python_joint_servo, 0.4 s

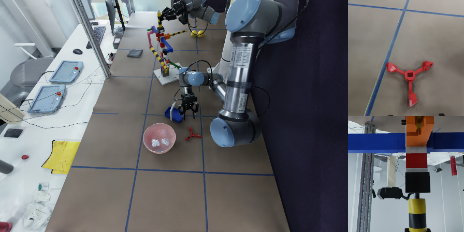R joints 23 -55 121 -54 53 -149, 496 -20 482, 85 47 -22, -48 88 0, 22. L joints -28 -98 -118 -62 -102 -163, 298 466 77, -13 55 -83, 97 23 0, 59. Camera 360 1117 1016, 3 -58 -82, -100 -4 -2
right.servo_j([0.394, -0.952, 2.106, -0.949, 0.917, -2.600])
right.gripper.move(0.022)
left.servo_j([-0.482, -1.706, -2.061, -1.077, -1.780, -2.854])
left.gripper.move(0.059)

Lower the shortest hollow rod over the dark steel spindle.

right.servo_j([0.392, -0.956, 2.102, -0.941, 0.914, -2.600])
right.gripper.move(0.000)
